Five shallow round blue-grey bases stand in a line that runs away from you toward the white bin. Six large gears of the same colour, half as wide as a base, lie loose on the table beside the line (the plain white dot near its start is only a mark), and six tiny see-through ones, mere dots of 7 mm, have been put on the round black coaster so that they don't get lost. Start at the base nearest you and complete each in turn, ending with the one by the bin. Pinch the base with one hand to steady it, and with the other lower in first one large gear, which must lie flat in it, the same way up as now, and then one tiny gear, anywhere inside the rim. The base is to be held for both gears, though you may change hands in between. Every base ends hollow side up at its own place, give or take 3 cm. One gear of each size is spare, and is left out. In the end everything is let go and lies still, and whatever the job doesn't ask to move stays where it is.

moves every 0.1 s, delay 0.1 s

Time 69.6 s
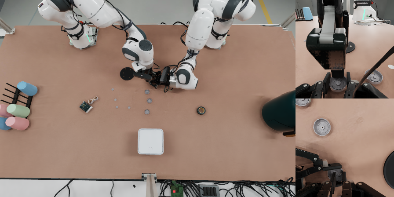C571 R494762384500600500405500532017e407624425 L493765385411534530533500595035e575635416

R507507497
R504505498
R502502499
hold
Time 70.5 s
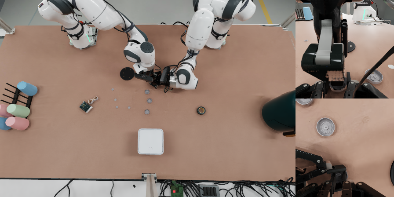C571 R496765383500600500405500532017e409626424 L493765385411534530532500595035e575635416

R499498500500500500507
hold
R497497501
R495495502
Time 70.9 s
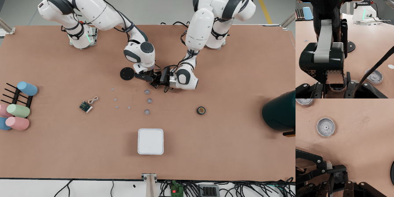C571 R496764383500600500405500532023e409626424 L493765385411534530532500595035e575635416

R491491503
R488487504
R482481506
R476476508
R465470512
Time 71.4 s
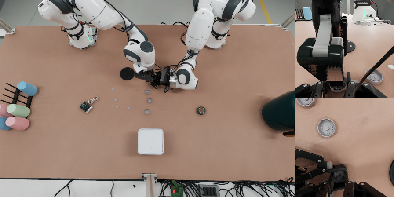C571 R496763383500600500405500532023e408625425 L493765385411534530532500595035e575635416

R457465515
R441468518
R428472520
R418482521
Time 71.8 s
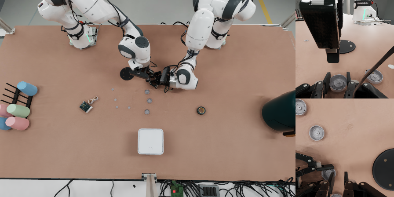C571 R486756384499600498406499533023e402618429 L493765385411534530532500595035e575635416

R415490520
R426505517
R438516514
R463522511501499497500
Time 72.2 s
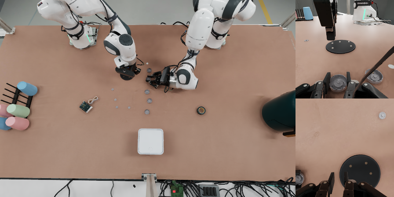C571 R465755387498600499406498533023e392610434 L493765385411534530532500595035e575635416

R482524506501499497500
R495520502
R501519499
R503517498
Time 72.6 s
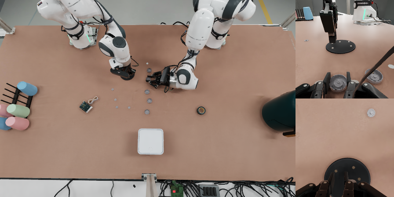C571 R458761389498600500406498534023e391609433 L493765385411534530532500595035e575635416

R504514497
R505511497
R505508497
R504506497
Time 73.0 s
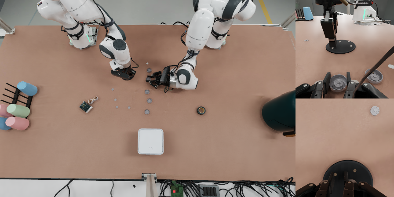C571 R459765388499600501406499533023e393611431 L493765385411534530532500595035e575635416

R503505498
R503504498
R502504499
R502503499
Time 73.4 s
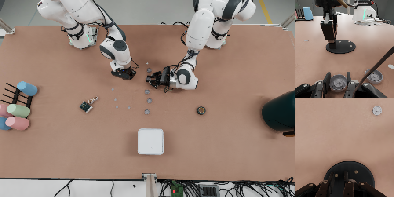C571 R459766388499600501405499533023e393612430 L493765385411534530532500595035e575635416

R502503499
R502502499
R502502499
R501502499
R501502499
R501502499
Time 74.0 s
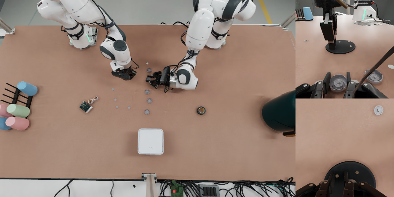C571 R459766388499600500405499533023e394612430 L493765385411534530532500595035e575635416

hold
hold
R500501500500500500476
R500501500500500500476
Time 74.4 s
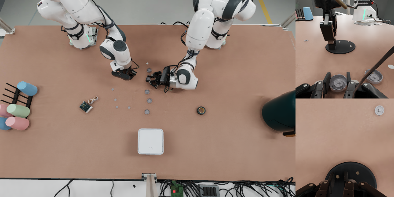C571 R459767388500600500405500533023e394612430 L493765385411534530532500595035e575635416

R500501500500500500477
R499501501500500500491
R499501501500500500495
R499501501500500500495
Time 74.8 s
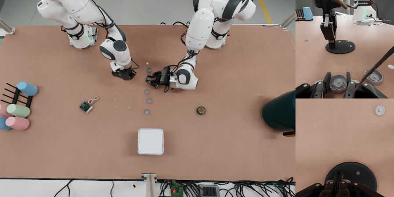C571 R460767388500600500405500533005e394612430 L493765385411534530532500595035e575635416

R499495501500500500495
R499488501
R502475501
R504462501
R521455502
R536453503
R553463504
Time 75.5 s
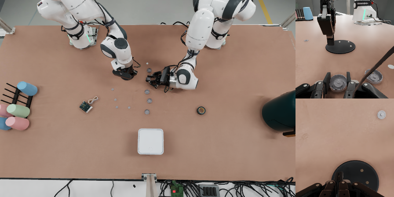C571 R463760386500600498405501532005e393611432 L493765385411534530532500595035e575635416

R564475505
R564493504503502500495
R561509501504502501495
R547522498504502501495
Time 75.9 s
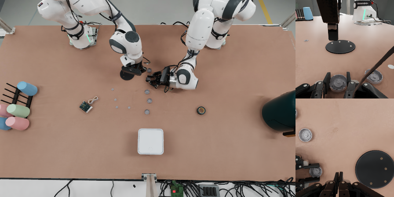C571 R480751386501600497405502531005e397612433 L493765385411534530532500595035e575635416

R534528493504502501495
R521526492502502502495
R514521492
R510513495
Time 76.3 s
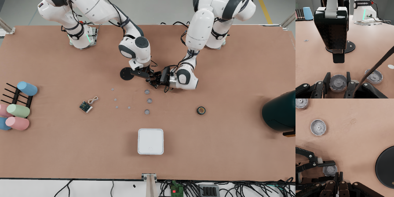C571 R491759385501600500405501531005e404620428 L493765385411534530532500595035e575635416

R509508497
R508504498
R506503498
R505502499
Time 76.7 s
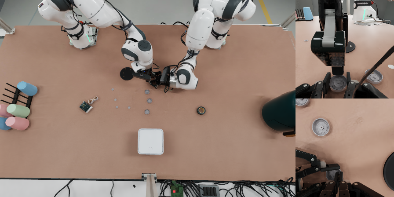C571 R493763384501600500405501531005e407624426 L493765385411534530532500595035e575635416

R504502499
R503502499
R503502499
hold
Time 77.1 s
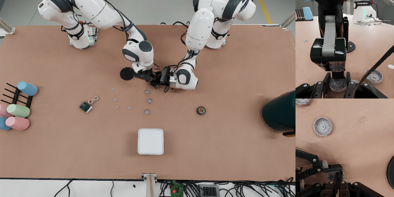C571 R494764384501600500405501531005e408625425 L493765385411534530532500595035e575635416

hold
hold
R500498500
R499498500
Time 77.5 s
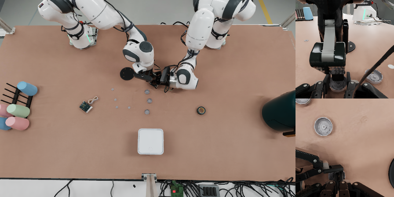C571 R495765383501600500405501532005e409626425 L493765385411534530532500595035e575635416

R499498501
hold
hold
hold
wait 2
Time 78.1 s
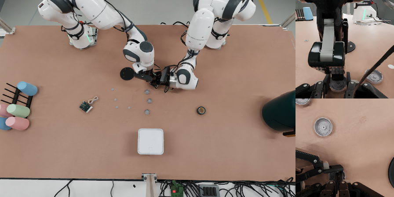C571 R495764383500600500405500532005e409626425 L493765385411534530532500595035e575635416

hold
R500499501501500500514
R500499501501500500508
R500499501501500500508
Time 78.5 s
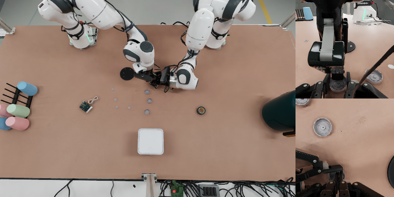C571 R495764383499600500405499533009e409626425 L493765385411534530532500595035e575635416

hold
R498497502
R496495503
R492491504
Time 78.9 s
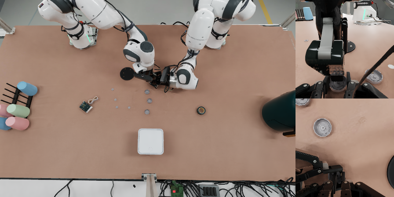C571 R495764383499600500405499533013e408625425 L493765385411534530532500595035e575635416

R488486505
R481479508
R475473510
R463467504
R454463498
R449469477502497499525
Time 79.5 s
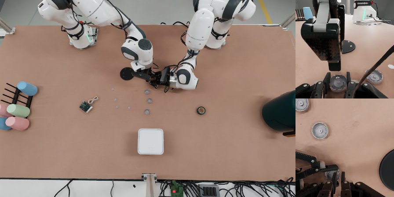C571 R489758382498600499406499533013e404621427 L493765385411534530532500595035e575635416

R448478459502494498525
R452488446503491498525
R458496439503489498513
R463500437503488498500
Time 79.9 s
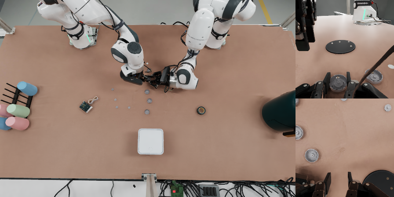C571 R474753366498600498404498527038e397617425 L493765385411534530532500595035e575635416

R470502435503487498500
R475506433504487498500
R478509431504487497500
R484519436504488497500
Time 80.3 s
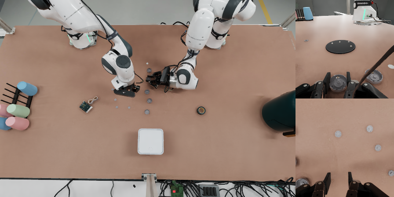C571 R464752348497600497402497517038e393620419 L493765385411534530532500595035e575635416

R490527441503489497500
R500533460503492497500
R507536476503495497500
R511530488503496497500
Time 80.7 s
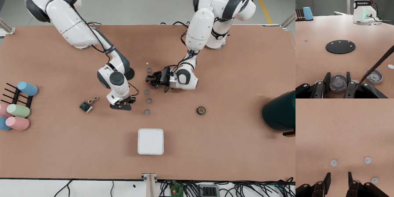C571 R459758332498600499401498510038e392628410 L493765385411534530532500595035e575635416

R510523493502497498500
R509515494501497498500
R508510495500497498500
R506507495500497498500
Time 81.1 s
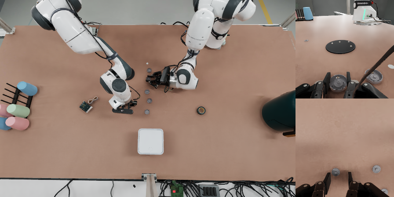C571 R460766330498600501400498509038e394634406 L493765385411534530532500595035e575635416

R504506495500497498500
R503505495500497498500
R503505496500497498500
R502504496500497498500
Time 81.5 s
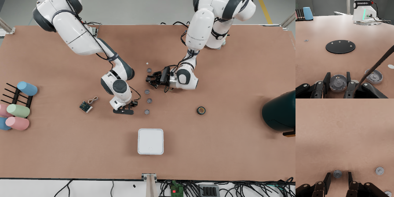C571 R461767330498600501400498509038e395636405 L493765385411534530532500595035e575635416

R502504497500497498500
R502503497499497498500
R502502497499497498500
R502502497499497498500
R502502497499497498500
R502502497499497498500
R502502497499497498500
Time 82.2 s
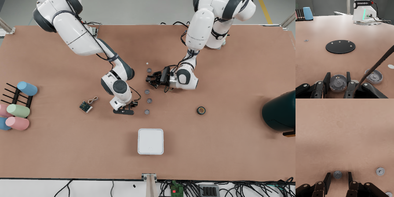C571 R461768330499600501400498509038e395636405 L493765385411534530532500595035e575635416

R502502498500497499500
R501502499
R501502500
R502501500
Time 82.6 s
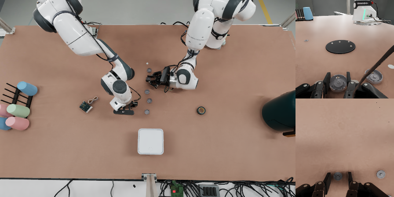C571 R461768329499600500400499507038e395636405 L493765385411534530532500595035e575635416

R502501500
R502501500
hold
hold
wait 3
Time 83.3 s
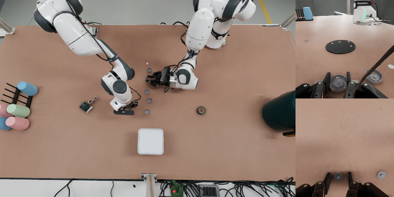C571 R462768329499600500400499506038e395637405 L493765385411534530532500595035e575635416

hold
R500501501501501499462 L500500500500500500528
R500501501500501499462 L500499501500500500528
R500501501500500500462 L500499500500500500528
R499502502500500500477 L500499500500500500520
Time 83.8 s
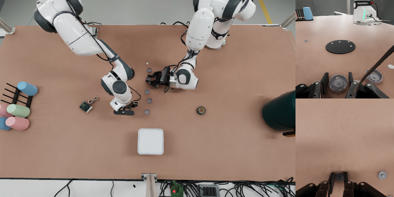C571 R462768328500600500400500507020e395637405 L493765385411534530532500595049e575635416

R498502502500500500483 L502497500500500500508
R498502502500500500483 L504495500
R498495502500500500483 L507491500
R498488502 L511487500e501489509
